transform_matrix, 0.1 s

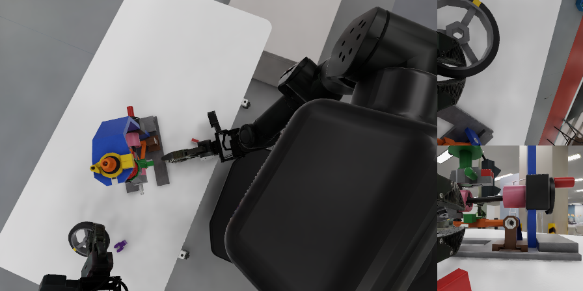R 369 -21 60, 82 57 0, 0 1 -100, 25. L 471 251 109, 61 -46 -65, -19 -88 44, 16. Camera 161 16 958, 7 -16 -98, -93 -38 0
right matrix: 0.572 0.002 0.820 0.369 -0.820 0.006 0.572 -0.021 -0.004 -1.000 0.005 0.060; gripper: 0.025
left matrix: 0.771 -0.191 0.607 0.471 0.146 -0.876 -0.460 0.251 0.620 0.443 -0.648 0.109; gripper: 0.016

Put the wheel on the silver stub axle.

right matrix: 0.573 0.001 0.820 0.369 -0.820 0.006 0.572 -0.021 -0.004 -1.000 0.005 0.060
left matrix: 0.731 -0.160 0.663 0.457 0.284 -0.813 -0.509 0.235 0.621 0.560 -0.549 0.129; gripper: 0.000
